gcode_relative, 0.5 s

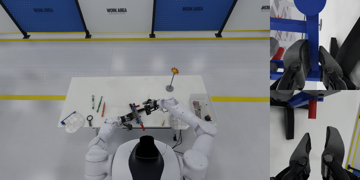R 511 -16 187, 24 77 -60, 68 31 67, 24. L 465 54 64, 33 -94 -1, -13 -4 -99, 13. Camera -94 26 1335, 55 3 -84, 2 -100 -3

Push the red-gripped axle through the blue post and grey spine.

T1 G91 G1 X0.0 Y0.0 Z0.0 A-0.1 B0.0 C0.0 S25.2
T2 G91 G1 X-1.1 Y-13.5 Z-0.8 A-0.2 B0.0 C-3.3 S0.0
